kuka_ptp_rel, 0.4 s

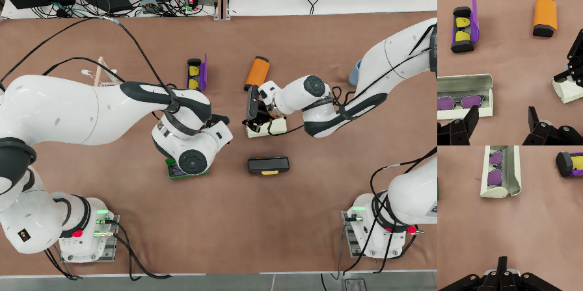R joints -7 34 42 -134 -71 182 15, 353 -74 73, 9 50 -86, 99 -13 3, 0. L joints -56 10 -10 -138 78 149 -119, 294 55 138, 60 -13 -79, -22 -97 -1, 67. Camera -97 36 1024, 35 0 -94, -1 -100 -1

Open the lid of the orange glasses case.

R: PTP_REL {A1 -8.99, A2 2.56, A3 4.44, A4 0.89, A5 5.51, A6 -2.85, A7 -8.12}
L: PTP_REL {A1 1.78, A2 7.16, A3 1.55, A4 8.93, A5 0.30, A6 2.01, A7 4.84}
L: GRIP(88.4)
